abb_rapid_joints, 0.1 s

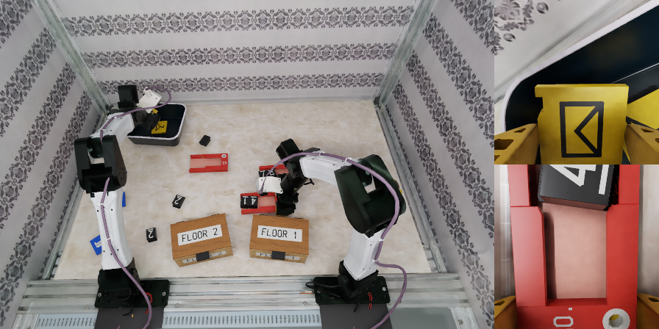R joints 25 104 60 -39 -19 -67, 279 -119 16, -2 34 -94, 100 6 0, 70. L joints 5 138 112 -17 1 38, 634 362 68, 72 6 -69, -36 -82 -44, 55. Camera -167 -41 893, 56 2 -83, -1 -100 -3
T_ROB_R: MoveAbsJ [24.8,103.9,60.0,-38.8,-19.1,-66.9], vmax, fine, tool0;
T_ROB_R: g_MoveTo 70.0;
T_ROB_L: MoveAbsJ [4.7,138.4,112.0,-17.2,1.0,38.0], vmax, fine, tool0;
T_ROB_L: g_MoveTo 55.4;

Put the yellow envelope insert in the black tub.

T_ROB_R: g_MoveTo 61.1;
T_ROB_L: g_MoveTo 50.7;
